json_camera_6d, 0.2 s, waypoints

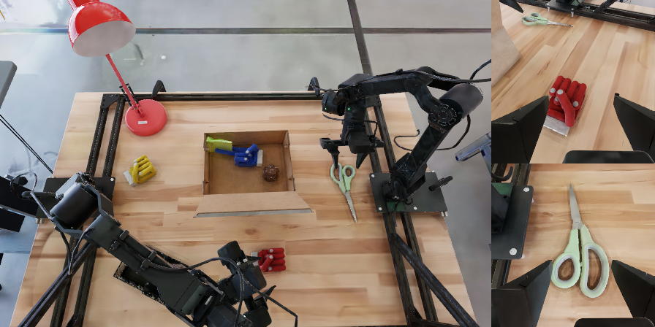R 313 4 858, 2 90 44, -100 3 -1, 61. L 44 266 671, 71 -7 70, 42 84 -35, 65. Camera 834, 1 -40 -92
{"right": {"position": [0.313, 0.004, 0.858], "rotation": [0.023, 0.435, -0.900, -1.000, 0.026, -0.013], "gripper": 0.061}, "left": {"position": [0.044, 0.266, 0.671], "rotation": [0.560, -0.540, -0.628, 0.421, 0.839, -0.346], "gripper": 0.065}}

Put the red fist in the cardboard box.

{"right": {"position": [0.313, 0.004, 0.858], "rotation": [0.022, 0.433, -0.901, -1.000, 0.024, -0.013], "gripper": 0.062}, "left": {"position": [0.044, 0.266, 0.673], "rotation": [0.579, -0.530, -0.620, 0.412, 0.846, -0.338], "gripper": 0.066}}
